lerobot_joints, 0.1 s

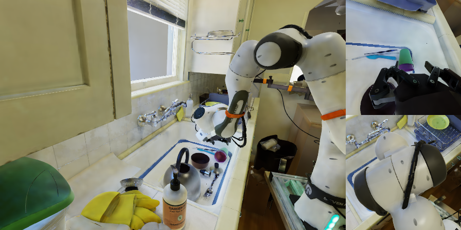R joints -12 31 -26 -127 -52 142 -67, 329 -422 124, -41 -54 -73, -91 32 28, 88. Camera 416 559 636, 21 -92 -33, -97 -24 3
{"j1.pos": -12.5, "j2.pos": 31.3, "j3.pos": -26.1, "j4.pos": -127.1, "j5.pos": -51.7, "j6.pos": 141.6, "j7.pos": -67.1, "grip.pos": 100}

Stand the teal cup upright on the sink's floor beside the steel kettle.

{"j1.pos": -13.8, "j2.pos": 35.1, "j3.pos": -25.1, "j4.pos": -124.1, "j5.pos": -51.3, "j6.pos": 142.1, "j7.pos": -70.5, "grip.pos": 100}
